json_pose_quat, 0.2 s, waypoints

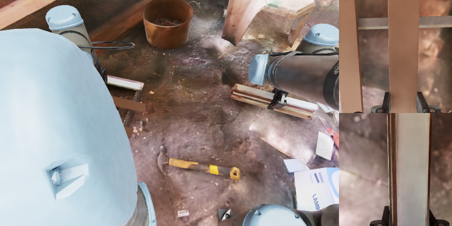R 438 -411 51, 0 0 -100, 94 -33 0, 44. L 430 234 95, -1 0 -100, 96 -26 -1, 36. Camera 6 1 701, 51 -2 -86, -1 -100 2
{"right": {"position": [0.438, -0.411, 0.051], "rotation": [0.001, 0.816, 0.579, 0.002], "gripper": 0.044}, "left": {"position": [0.430, 0.234, 0.095], "rotation": [0.003, -0.795, -0.606, 0.002], "gripper": 0.036}}

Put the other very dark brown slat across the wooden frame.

{"right": {"position": [0.451, -0.409, 0.045], "rotation": [0.000, 0.815, 0.579, 0.001], "gripper": 0.032}, "left": {"position": [0.428, 0.256, 0.096], "rotation": [0.003, -0.792, -0.610, 0.002], "gripper": 0.024}}
